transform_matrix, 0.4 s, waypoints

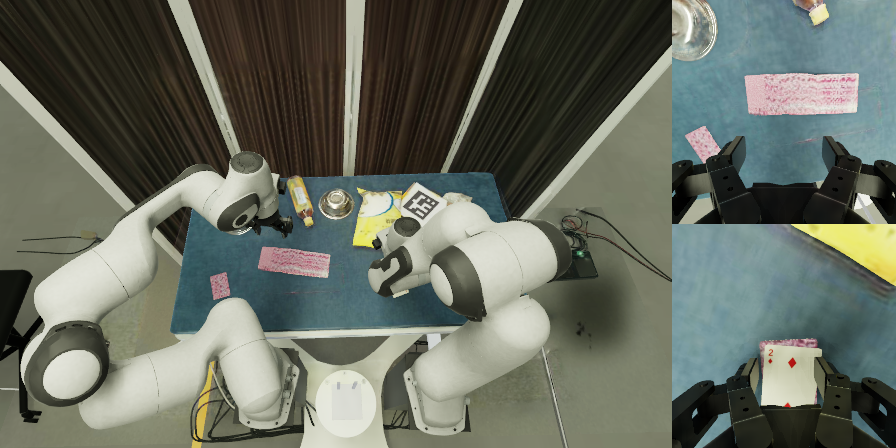R 313 -133 29, -2 -1 -100, 47 -88 0, 50. L 351 245 241, 0 0 -100, -12 -99 0, 68. Camera -133 39 1189, 48 2 -88, 3 -100 0
right matrix: 0.881 0.473 -0.022 0.313 0.473 -0.881 -0.011 -0.133 -0.024 -0.001 -1.000 0.029; gripper: 0.050
left matrix: 0.993 -0.118 0.000 0.351 -0.118 -0.993 -0.003 0.245 0.000 0.003 -1.000 0.241; gripper: 0.068

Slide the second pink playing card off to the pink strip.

right matrix: 0.868 0.496 0.005 0.314 0.496 -0.868 -0.009 -0.133 0.000 0.010 -1.000 0.033; gripper: 0.061
left matrix: 0.993 -0.118 0.000 0.351 -0.118 -0.993 -0.002 0.245 0.000 0.003 -1.000 0.241
